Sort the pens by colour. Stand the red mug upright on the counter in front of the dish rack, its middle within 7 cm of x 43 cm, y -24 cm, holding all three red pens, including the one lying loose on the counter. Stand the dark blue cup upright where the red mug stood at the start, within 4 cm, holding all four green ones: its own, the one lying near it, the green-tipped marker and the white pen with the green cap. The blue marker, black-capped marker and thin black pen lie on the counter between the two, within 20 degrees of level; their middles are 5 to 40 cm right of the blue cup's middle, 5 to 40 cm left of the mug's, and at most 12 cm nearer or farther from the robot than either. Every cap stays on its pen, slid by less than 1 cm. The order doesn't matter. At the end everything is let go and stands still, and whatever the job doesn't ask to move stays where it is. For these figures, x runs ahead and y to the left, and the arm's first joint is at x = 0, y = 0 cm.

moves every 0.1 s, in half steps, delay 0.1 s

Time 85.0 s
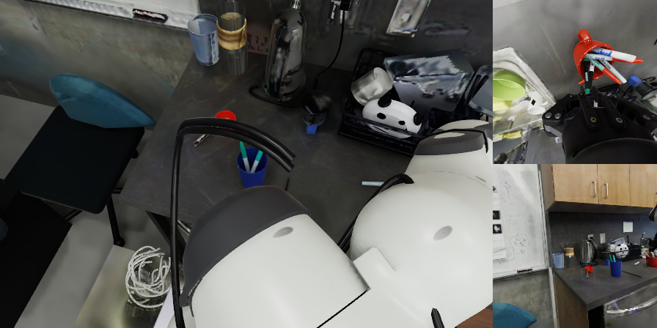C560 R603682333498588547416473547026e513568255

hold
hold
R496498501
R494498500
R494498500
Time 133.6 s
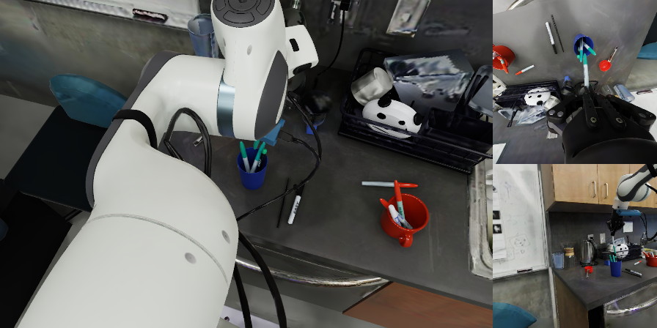C560 R511643367511593536412492547009e482571227

R502504511506504500491
R504504510504504499491
R504504510504504499491
R504504510
R504504507
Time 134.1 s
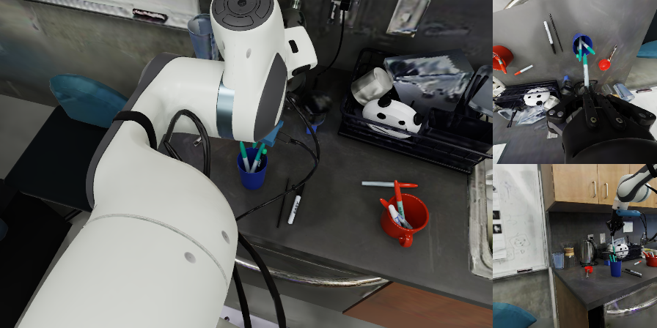C560 R511643368511592538413490548009e482571227

R502502506
R504502504
R505502503
R505500503
R504500502
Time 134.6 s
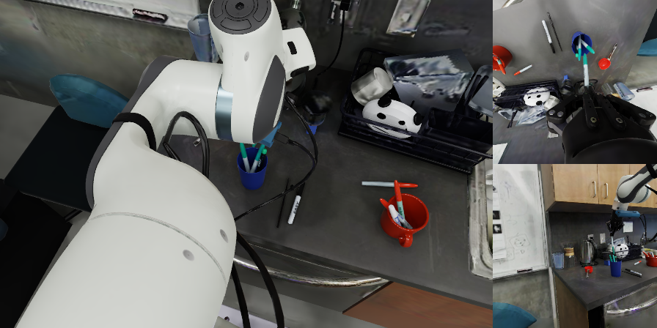C560 R511644369511592538413490549009e482571227

hold
hold
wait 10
R495520494
R489540488
R487556485500500497491
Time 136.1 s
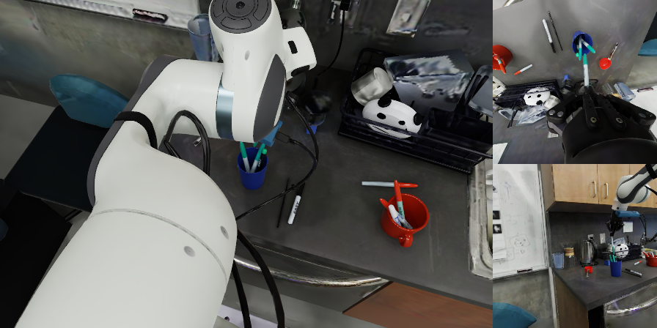C560 R511644369512592538413491549009e482571228

R484566482
R484572482
R484574482
R484578482
R483584483
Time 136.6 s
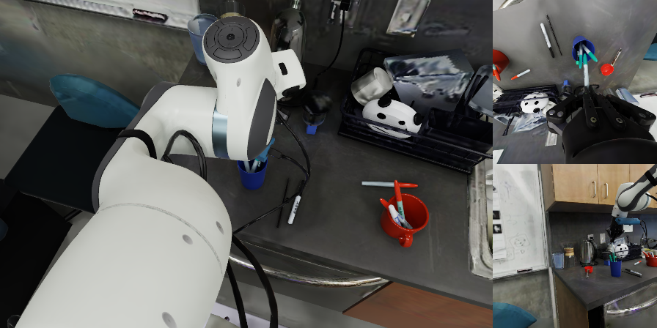C560 R509655367513592537413493548009e481571229

R483580483
R483576483
R485564484
R485554484
R488536487
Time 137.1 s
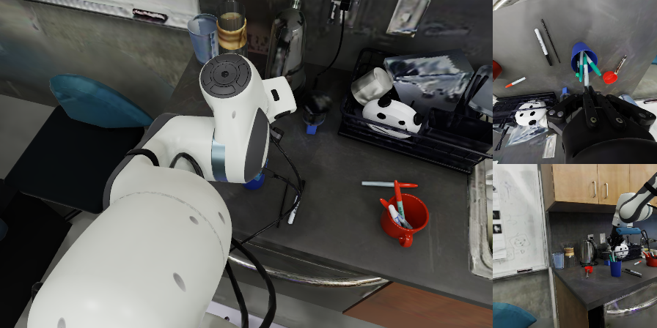C560 R507669365513592537413493548009e482570233

R492520488
R495510491504502502523
R496506493504502502523
R495506491504502502523
R495506491501502501514
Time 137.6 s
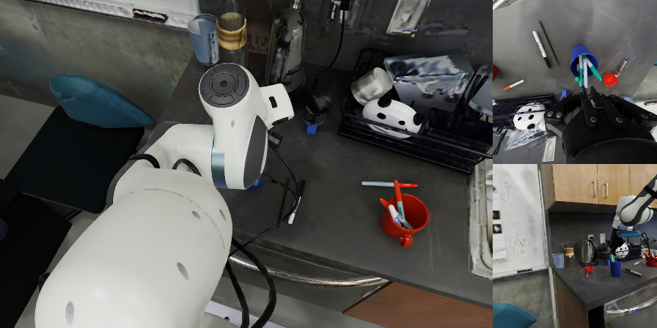C560 R506671365513592538413492549028e482569234

R496506490501502501505
R496502493
R499498496
R502496496
R502494496
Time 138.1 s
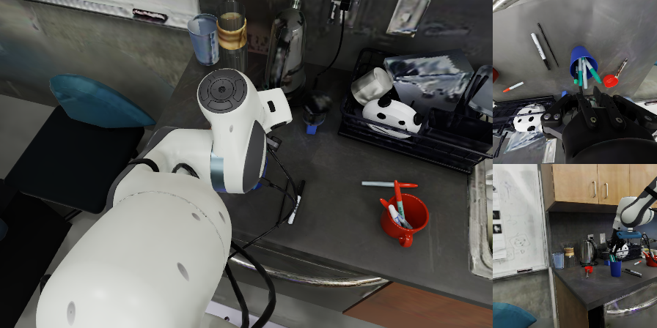C560 R505673364513592538413492549033e482569233

R500496497
R500498497
hold
hold
hold
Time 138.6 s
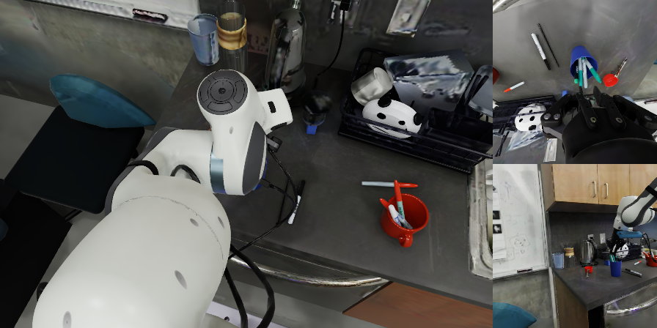C560 R505672364513591539414491550033e482570230

R498476491
R495450483
R493420477
R491396475
R493376483
R494366487
R496402493
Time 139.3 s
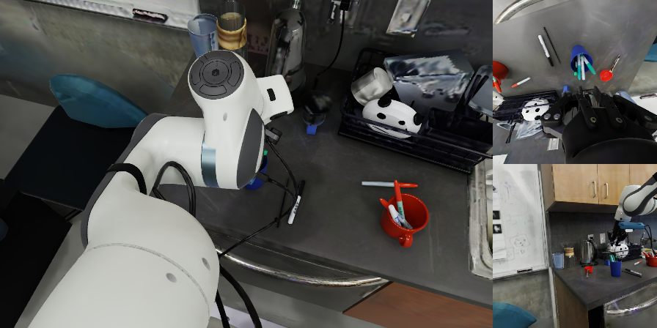C560 R504658361513591539414491550033e480573222

R500442497
R501480499494496500500
R501498501494496500500
R501502504494496500500
R501500504494496500500
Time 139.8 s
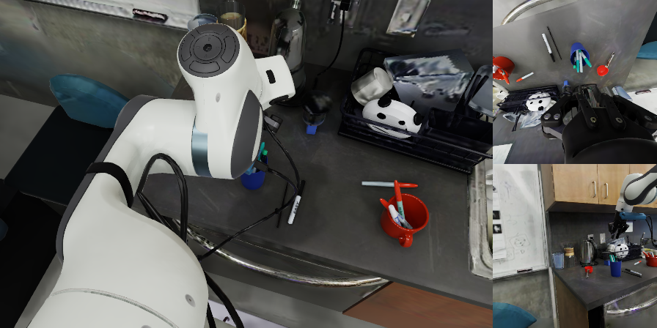C560 R504648360513591540414491550033e479575217

R502500506
R502498506
R502498506
R504500504
R503500503
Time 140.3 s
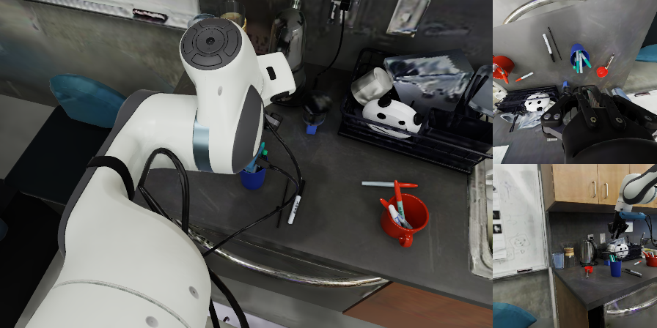C560 R504648360512592538413491548033e479575218

hold
hold
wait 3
R526508485497486497500
R553516472496472496500
R554518471496474496500
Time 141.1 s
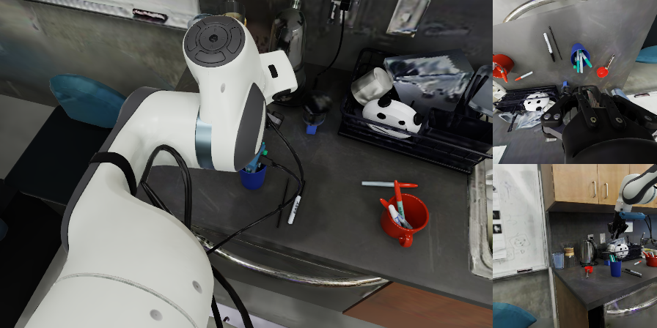C560 R507648360511592538410493544033e480574218

R563524463495468497500
R562530458495462497500
R546526462496466496500
R550528460496464496500
R553530458496460496500
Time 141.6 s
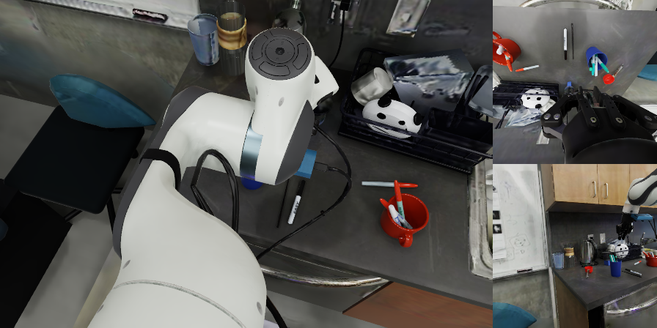C560 R519651355507593536404496527033e484574218

R542526463496466496500
R550528460495464497500
R552530459495460497500
R542526466496466498500
R547530466495462497500
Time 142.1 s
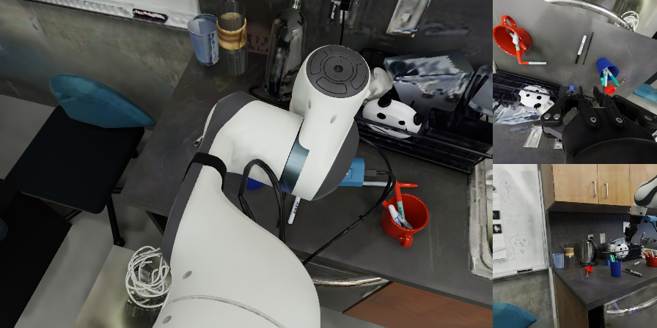C560 R532655347501595533400500503033e489573216

R553532466495458497500
R543530473495464497500
R550530472497464497500
R555530472500460497500
R544524480503466497500
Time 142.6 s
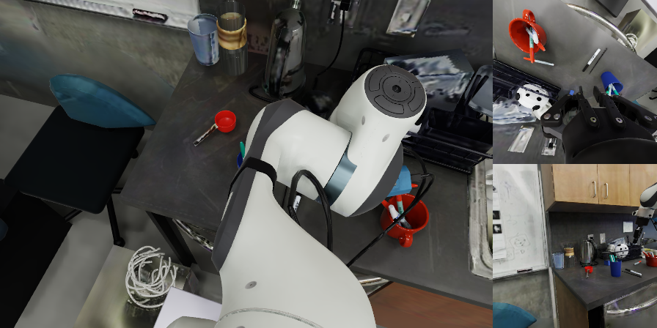C560 R542659341497595530402502483033e493573216

R551524476506464498500
R555526475509460498500
R545522481509466498500
R552524480510464499500
R558526481511460498500
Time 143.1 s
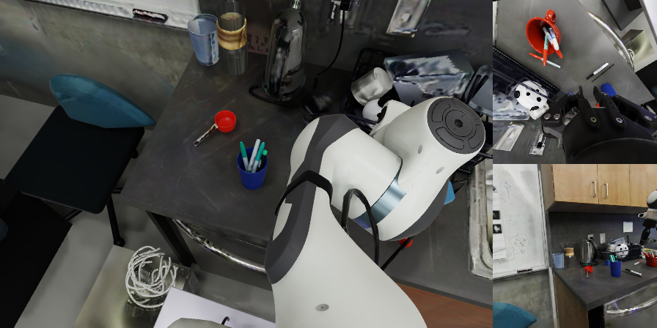C560 R554663335491594532408505461033e498573215

R547522487509466498500
R556524485510464496500
R562526482510460496500
R549522489509466498500
R553524485509466498496
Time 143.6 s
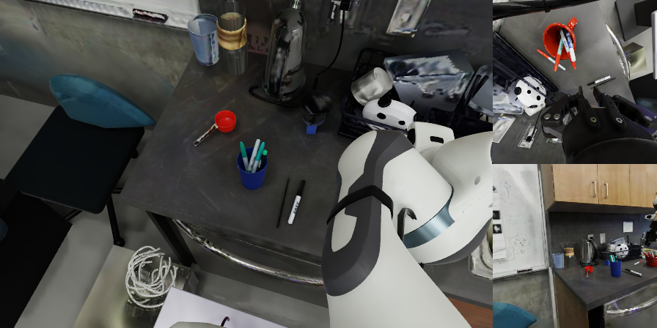C560 R566667328485592536420510440033e505574214

R549522486507466499500
R547522487507466499500
R533518495504476499500
R526516499504478499500
R520514501503480500500
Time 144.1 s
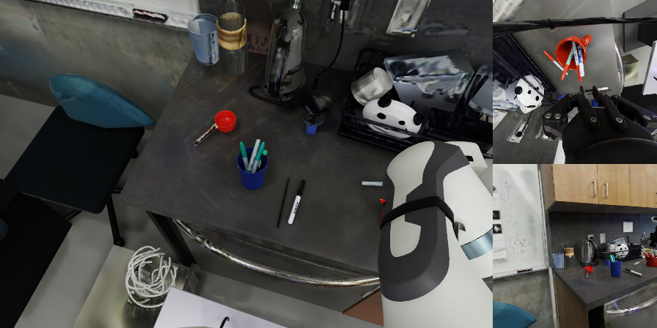C560 R575670324480591537431514429028e510574216

R518512502504482502500
R518512502504484502500
R514510504504486502500
R511510506504488502500
R509510508504490502500
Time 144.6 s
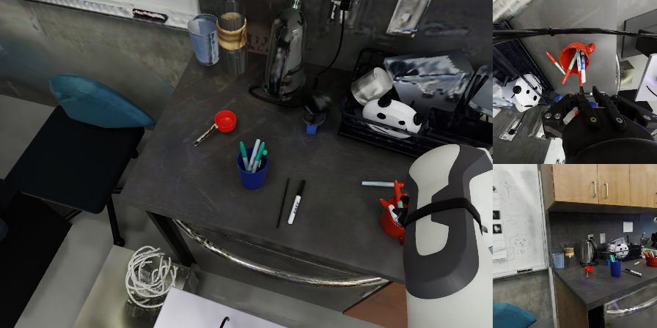C560 R580671322478591536440516422028e514574217

R509510508504490504500
R507510507504490504500
R501508510504494504500
R498506513
R492504515
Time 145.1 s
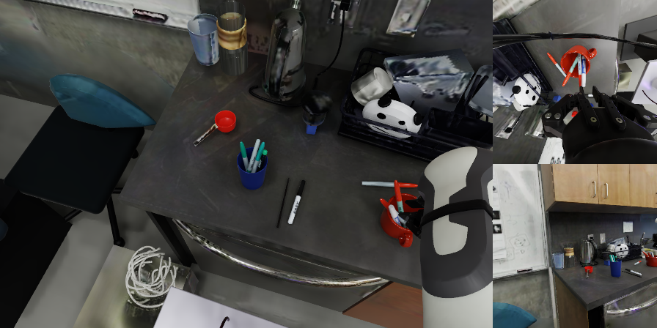C560 R582672320476590536443517420028e516574218

R492504515
R492504515
R492504515
R492504512
R497502508
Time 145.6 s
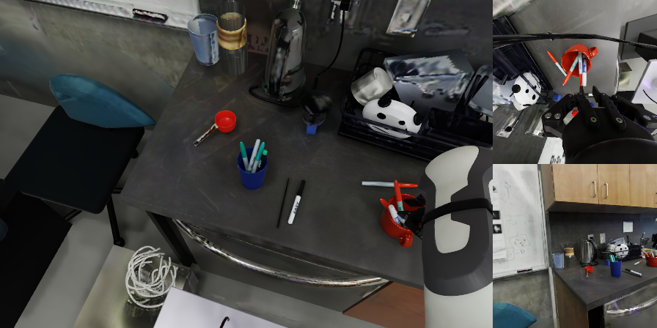C560 R582672322475590537443517419028e516574219

R498502504
hold
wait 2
R498516507
R492530512
R491540516
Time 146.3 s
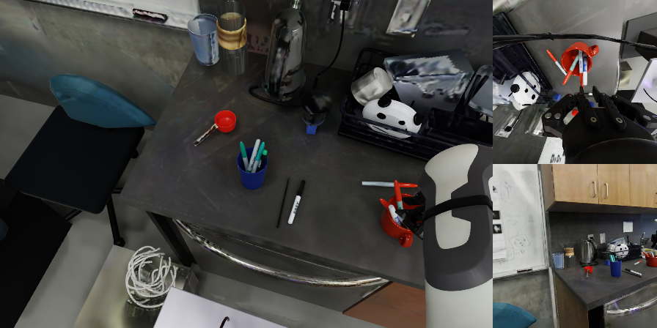C560 R581673323474589537443517419028e517574220

R491540516
R491538514
R492534512
R492530509
R492528509
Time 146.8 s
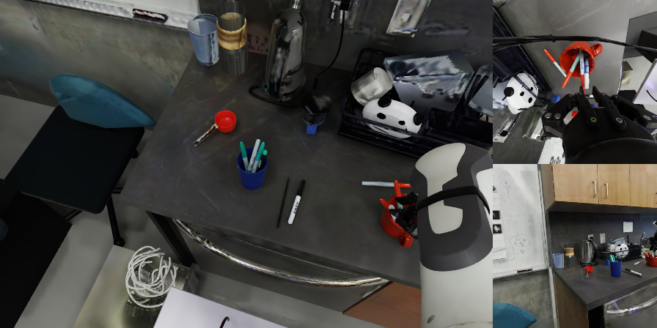C560 R580678325473589536444516419028e519573223

R491528508
R491528508
R493524507
R494518505
R496512504
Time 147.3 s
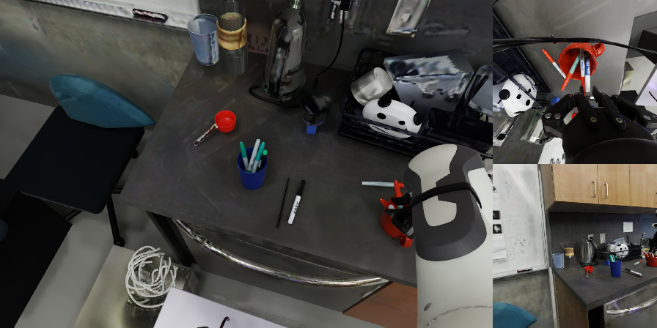C560 R579682326473589536444516419028e520572225

R497510503
R497508503
R496508501
R496506501
R497502500
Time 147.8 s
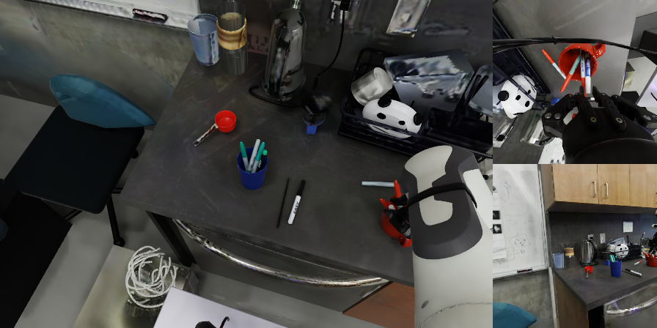C560 R579683326475590536443517419028e520572226

hold
hold
hold
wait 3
R499498501500500500472
R500498500500500500472
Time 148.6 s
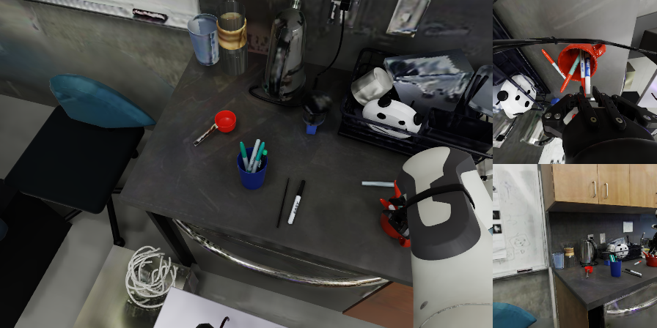C560 R579683327475589537443517420026e520572226

R500498500499500501474
R499500499499500501484
R499500499499500501489
R499500499499500501489
R499500499499500501489
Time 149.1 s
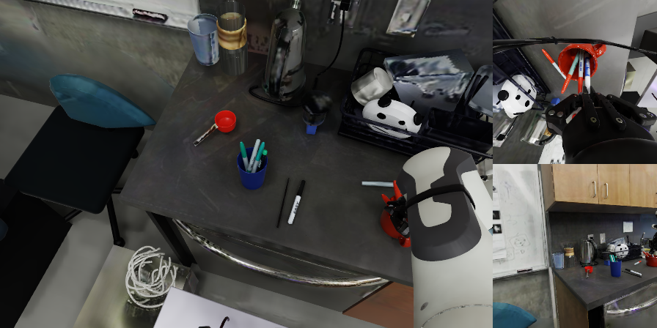C560 R579683327475589537443517420011e520573225

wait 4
R493484501
R488468505
R480448507
R474432507
R471422504
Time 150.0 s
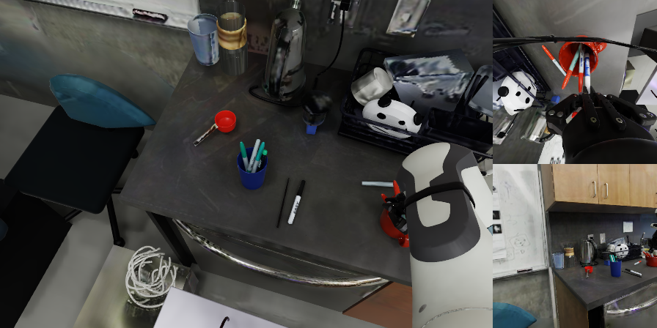C560 R576678328473589537443516419011e519573223

R471416504
R477404499
R482394498
R492420494
R499450493
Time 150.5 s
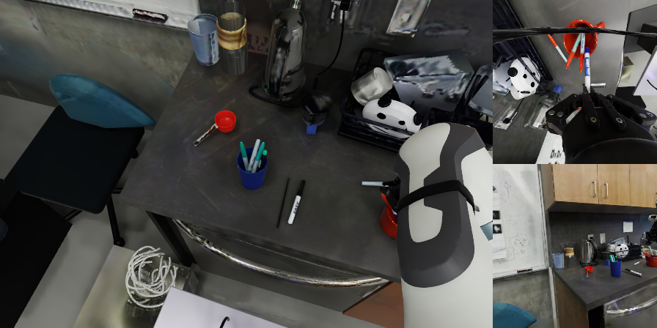C560 R571662330473589538444517419011e515574216

R502480490
R503496492495502497490
R503500492495502497490
R505500493495502497490
R503500495
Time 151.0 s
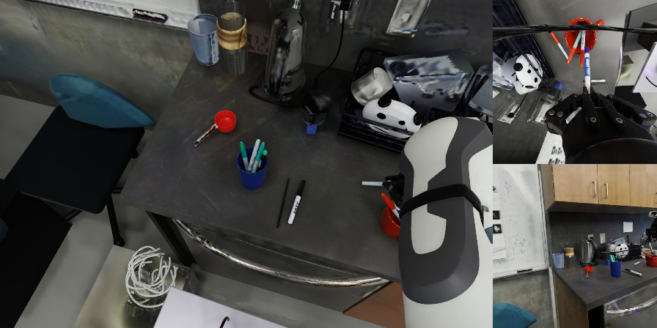C560 R571660329473589538443517419011e514575214

R503500497
R503500497
hold
hold
hold
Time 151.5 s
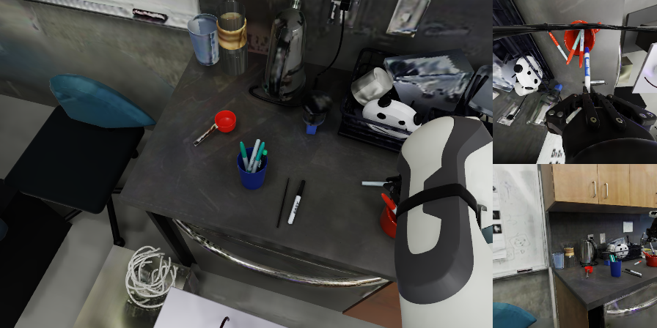C560 R571660329474589537443516420011e513575214

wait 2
R483504481488504489490
R467508460476508479490
R454528466466512471490
R444546483465514467490
R443566502465514467490
R447582515468514467490
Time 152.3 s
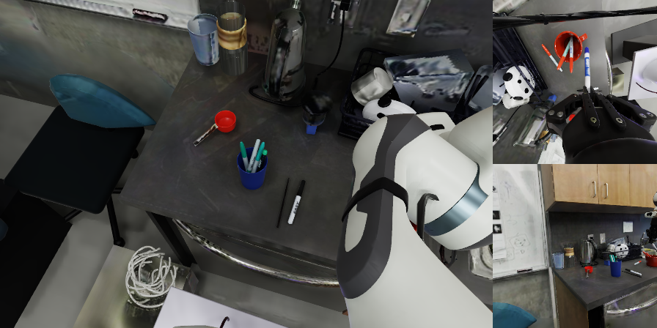C560 R565664324491598517440508420011e506573216

R465570518477512475490
R469576522477512475490
R473578524475512474490
R479566521480510478490
R473572527479510476490
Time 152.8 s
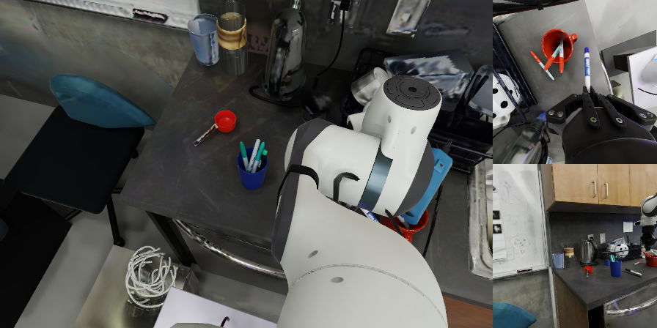C560 R557676327508600497435503424011e502570227

R471578528476510473490
R476564524480508478490
R476568530476510476490
R478568536473512473490
R487572552469514471490
